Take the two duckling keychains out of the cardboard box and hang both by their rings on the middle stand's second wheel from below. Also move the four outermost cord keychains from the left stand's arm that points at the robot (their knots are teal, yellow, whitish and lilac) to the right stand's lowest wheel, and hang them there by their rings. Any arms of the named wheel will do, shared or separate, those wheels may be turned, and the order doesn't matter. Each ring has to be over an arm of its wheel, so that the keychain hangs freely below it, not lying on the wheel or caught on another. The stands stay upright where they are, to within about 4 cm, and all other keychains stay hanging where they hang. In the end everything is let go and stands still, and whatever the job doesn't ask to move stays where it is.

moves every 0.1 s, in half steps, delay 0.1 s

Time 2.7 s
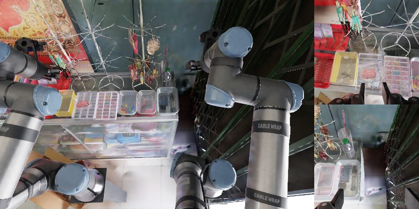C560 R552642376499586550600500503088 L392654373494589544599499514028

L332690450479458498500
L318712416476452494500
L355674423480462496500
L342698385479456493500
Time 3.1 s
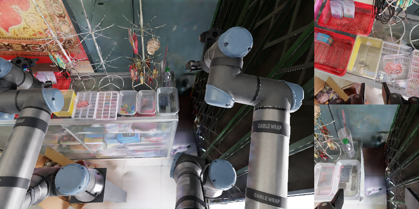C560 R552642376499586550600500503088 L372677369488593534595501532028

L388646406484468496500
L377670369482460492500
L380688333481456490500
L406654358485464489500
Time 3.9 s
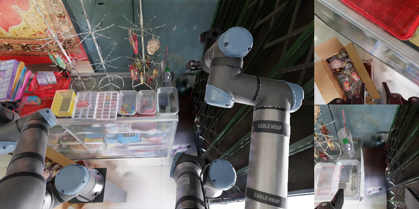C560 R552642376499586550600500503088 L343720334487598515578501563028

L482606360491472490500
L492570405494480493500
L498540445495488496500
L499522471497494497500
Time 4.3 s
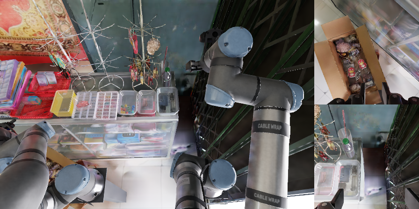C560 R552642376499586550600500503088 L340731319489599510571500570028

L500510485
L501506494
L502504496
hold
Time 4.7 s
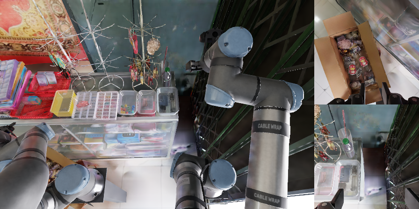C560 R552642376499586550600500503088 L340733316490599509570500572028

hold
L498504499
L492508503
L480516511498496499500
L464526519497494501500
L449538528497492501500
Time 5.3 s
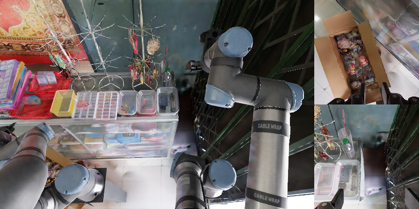C560 R552642376499586550600500503088 L339734316490599509569500572028

L433556535495488502500
L421574538495486502500
L410594542492484503500
L402616541492482503500
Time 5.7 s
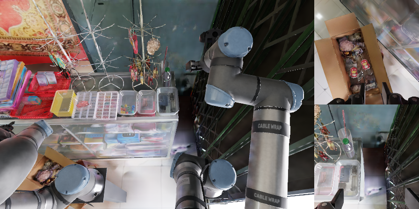C560 R552642376499586550600500503088 L332740320490599507566502575028

L397640537490482502500
L398664530490480502500
L400688520490480502500
L407710510488478502500
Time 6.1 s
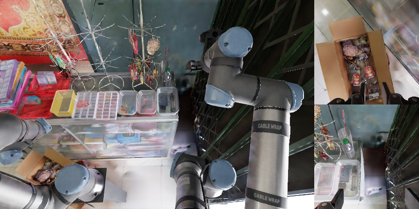C560 R552642376499586550600500503088 L319758325488599501560506580028

L417730495488478502500
L431746479488478502500
L453694478492482503500
L467700466492482503500
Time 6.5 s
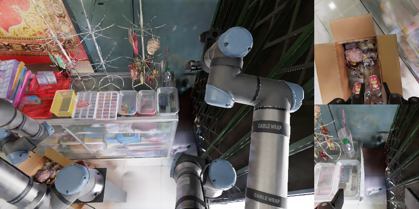C560 R552642376499586550600500503088 L309785325488599496552510585028

L481708453492482503500
L493728436490482502500
L507740423490480502500
L521742409490480502500
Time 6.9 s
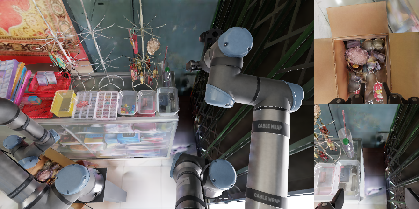C560 R552642376499586550600500503088 L307807320487599492547513587028

L536732400490482502500
L548716397490482502500
L557694398490484502500
L559670403492486503500
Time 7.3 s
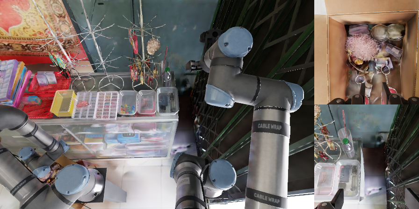C560 R552642376499586550600500503088 L311838307487598486539518590028

L557642413493488501500
L550610428495492502500
L538578447497494501500
L524550465
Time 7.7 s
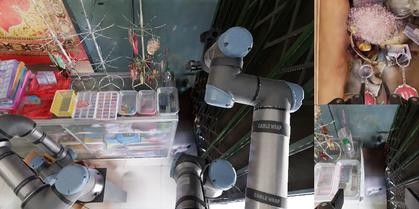C560 R552642376499586550600500503088 L318854298487598483535520592028

L513528479
L507516490
L502508494
L501504498
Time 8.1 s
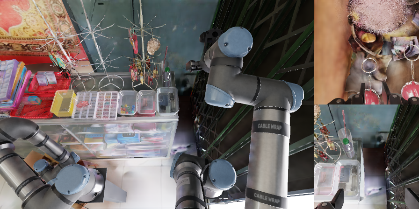C560 R552642376499586550600500503088 L319857295487598483534521592028

hold
hold
hold
L496512494504500506482
L494522489511500511482
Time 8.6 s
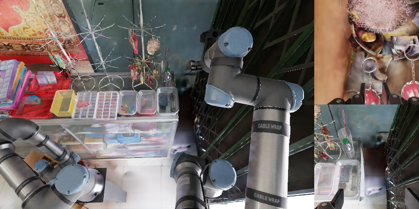C560 R552642376499586550600500503088 L319858295487598483534521592028

L493526486512502514482
L492534488511502511490
L491538490508502508494
L492542492505502504500
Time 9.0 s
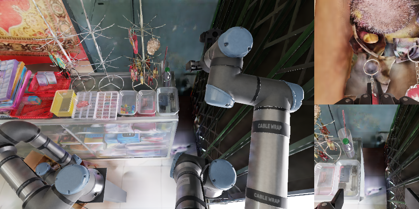C560 R552642376499586550600500503088 L318861294483598487533518593010

L492538492
L493532495
L495522496
L496514498
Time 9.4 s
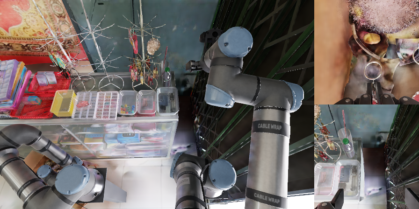C560 R552642376499586550600500503088 L318865293481598488533518593010

L498508499
L500504500
L500502500500500500490
L501502498500500500490
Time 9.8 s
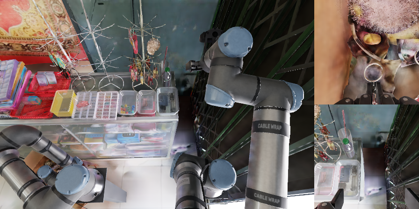C560 R552642376499586550600500503088 L317866293481598488533518593010

L500502500500500500490
hold
hold
hold
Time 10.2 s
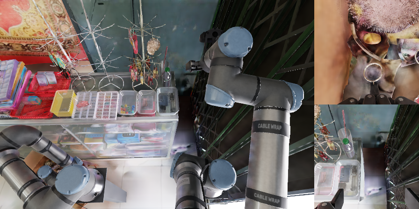C560 R552642376499586550600500503088 L317866293481598488533518593001

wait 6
L502488501
L502476501
L503464503
L502454505
L499454506
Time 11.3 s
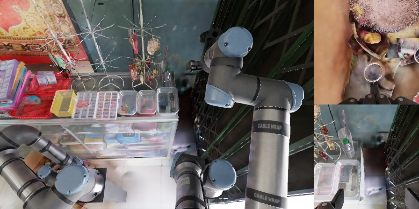C560 R552642376499586550600500503088 L318865293481598488534518593001

L499452506
L499452506
L499450506
L501450507
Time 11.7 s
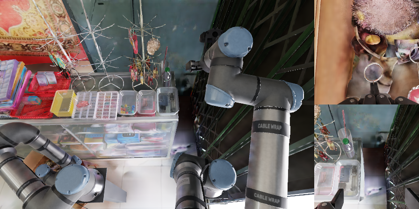C560 R552642376499586550600500503088 L318859293481598488534518593001

L501452507
L500464504
L498476504
L499486502
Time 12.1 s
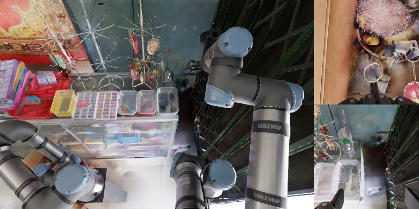C560 R552642376499586550600500503088 L318854294481598488534517593001

L499492502
L499494502
L497496501
L497496501
L497496501
L497496501
L497496501
L497496501
hold
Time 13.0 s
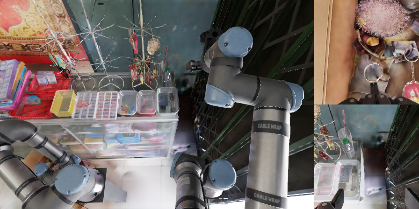C560 R552642376499586550600500503088 L318853294481598488534517593001

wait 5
L498498504
L492484514504502502499
L481462533506506501499
L468432556510510502499
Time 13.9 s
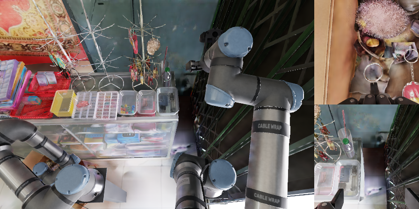C560 R552642376499586550600500503088 L317852294481598489534517593001

L455400579516516503499
L448368597520520504499
L443336613524526506499
L445306624527530507499
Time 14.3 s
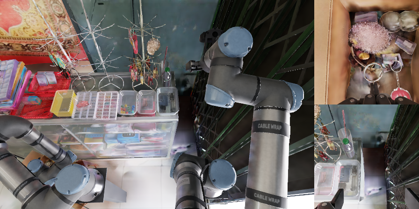C560 R552642376499586550600500503088 L312839304479598497540511591001

L451278631529534508499
L466322601524526506499
L475306600525530507499
L486288599527532509499
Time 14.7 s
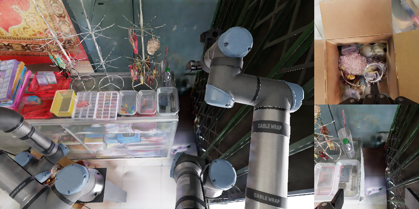C560 R552642376499586550600500503088 L306818317477597509549504587001

L497256603531538513499
L502302581526532511499
L516286579527536514499
L532274572529538514499
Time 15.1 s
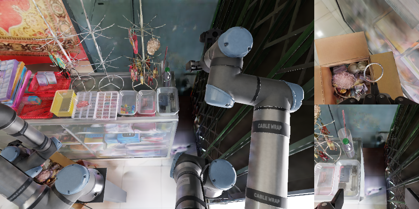C560 R552642376499586550600500503088 L305789330475594525562496578001

L551252570532542518499
L545302552526534515499
L559296545528536516499
L574298536527538518499
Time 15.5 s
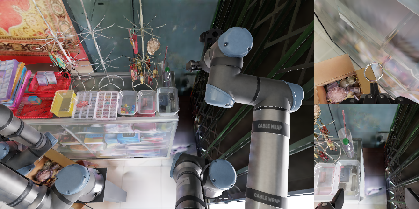C560 R552642376499586550600500503088 L310762338474588540574492567001

L592288528530542521499
L606286521531544524499
L616296513530544526499
L620314503528542525499
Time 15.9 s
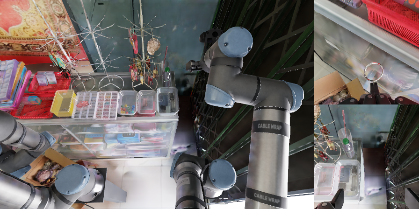C560 R552642376499586550600500503088 L319740341474581553583491554001

L619336496527540524499
L613360490525536524499
L603384487521532522499
L591408486518528519499
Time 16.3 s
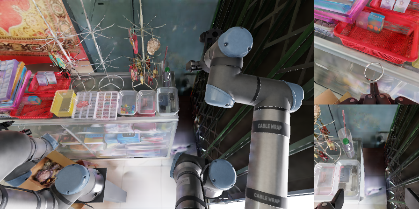C560 R552642376499586550600500503088 L333719341476572565592495539001

L573430488515522515499
L553452492511516511499
L535470495508510508499
L520484498505506504499
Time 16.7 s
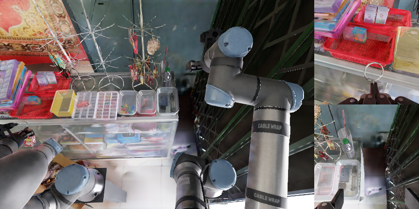C560 R552642376499586550600500503088 L343709339478565573596499529001

L512492498
L504496500
hold
hold
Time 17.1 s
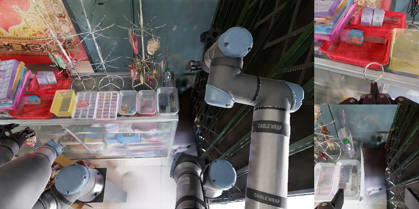C560 R552642376499586550600500503088 L344708339479564574596500528001

hold
L501498503
L503496512499502502499
L509494525497504503499
L514490543496506505499
L522484561495506507499
L529476580496508509499
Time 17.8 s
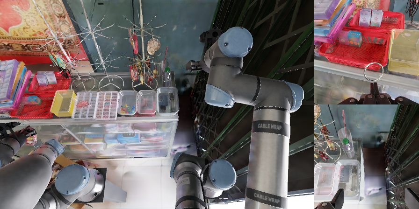C560 R552642376499586550600500503088 L345708342479565573597502526001

L540468595497510512499
L551460609498512514499
L566450621499512517499
L580440630503512519499
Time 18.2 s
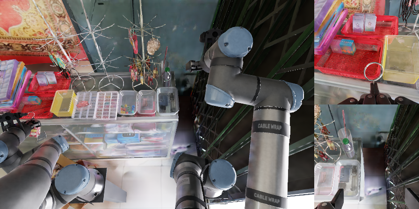C560 R552642376499586550600500503088 L350704354479565573597507522001

L596428637507512518499
L613418637512514518499
L629408636517514516499
L645398629521514513499
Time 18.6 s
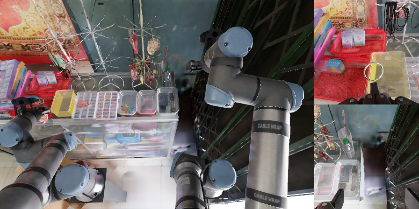C560 R552642376499586550600500503088 L360697368478562575598513517001

L658388619526514511499
L669382609529516508499
L678376593532516503499
L682374578533516499499
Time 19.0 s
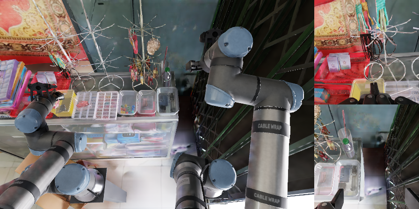C560 R552642376499586550600500503088 L381683385480552583598517512001

L683374561535516495499
L679376544534516491499
L672380530534514486499
L660388516533514484499
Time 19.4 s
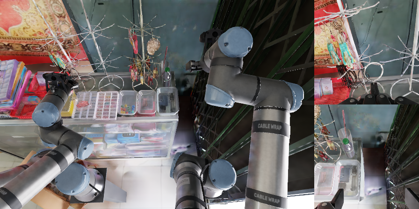C560 R552642376499586550600500503088 L403668392487540591599514508001

L648396504529514482499
L632406496528512481499
L613416490523512482499
L594430488520510484499
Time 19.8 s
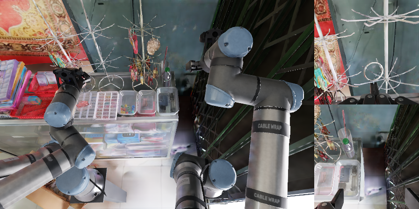C560 R552642376499586550600500503088 L418657393494530595600507504001

L575444488514508487499
L552460490511506489499
L533472494508504492499
L519484497504502495499
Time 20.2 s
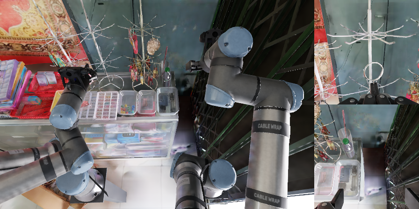C560 R552642376499586550600500503088 L428650391499524597600501500001

L510490498
L504494500
L503496499
L503496499
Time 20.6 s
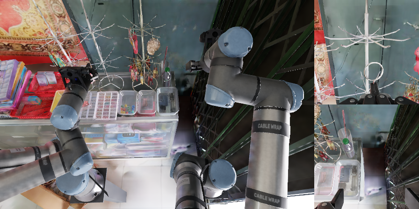C560 R552642376499586550600500503088 L429649391500523597600500500001

hold
hold
hold
hold
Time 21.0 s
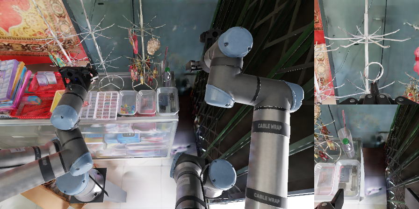C560 R552642376499586550600500503088 L430649391500523597600500500001

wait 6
L503498508502498501499
L512488523504492502499
L528480542506484501499
L545476563508478501499
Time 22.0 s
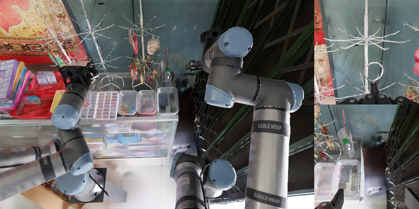C560 R552642376499586550600500503088 L431647392498522598600500502001

L557480574511472500499
L559488575511472500499
L551498563510476502499
L536502544506482501499
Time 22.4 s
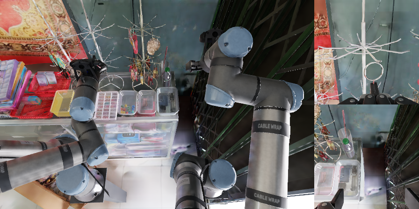C560 R552642376499586550600500503088 L436645400489518598599500511001

L523504527504490502499
L512504514
L506502507
L503502503
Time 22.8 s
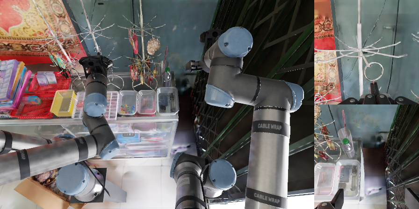C560 R552642376499586550600500503088 L439645404483516597599500517001

hold
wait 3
L494500508
L491500516
L489500521
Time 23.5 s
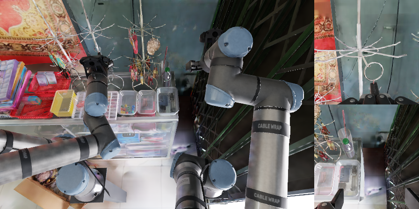C560 R552642376499586550600500503088 L439645404483516597599500517001

L488498523
L488502523
L489504521
L491506520
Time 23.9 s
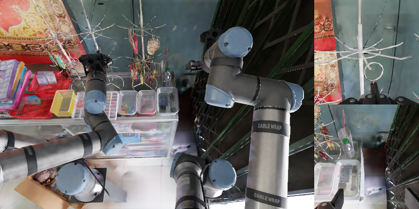C560 R552642376499586550600500503088 L438645407483516597599500517001

L492508518
L493508517
L493508517
L495506513
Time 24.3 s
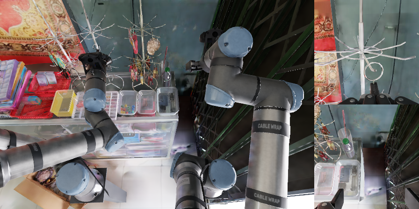C560 R552642376499586550600500503088 L437646409483516597599500517001

L497506512
L497506512
L498506510
L496504509
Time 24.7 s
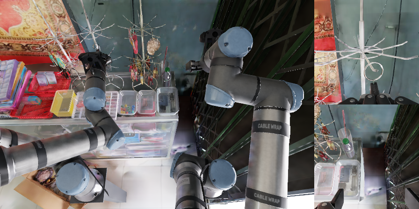C560 R552642376499586550600500503088 L436647411483516597599500517001

L497504507
L497504507
L497504507
L499504508
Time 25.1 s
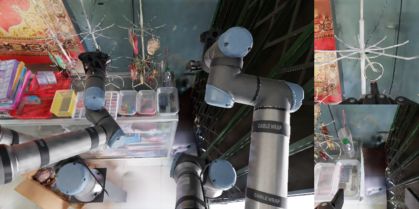C560 R552642376499586550600500503088 L436647412483516597599500517001

L499504506
L499504506
L498504506
L498504506
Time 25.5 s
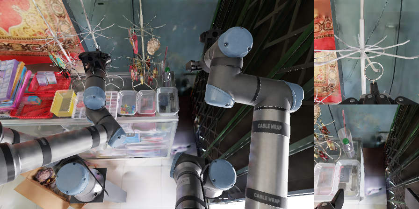C560 R552642376499586550600500503088 L436648413483516597599500517001

L497504507
L497504507
L498504506
L498504504500500500527
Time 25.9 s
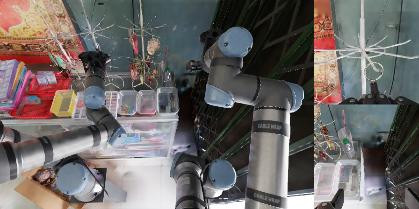C560 R552642376499586550600500503088 L435648413483516597599500517001

L501502503500500500527
L502502501501500498527
L502500501501500498527
L500500500500500500515
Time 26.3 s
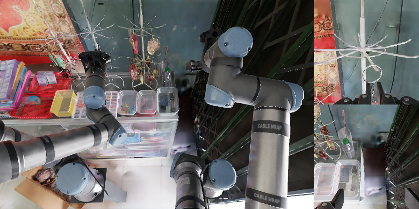C560 R552642376499586550600500503088 L435648414483516597599500517019

hold
hold
hold
hold
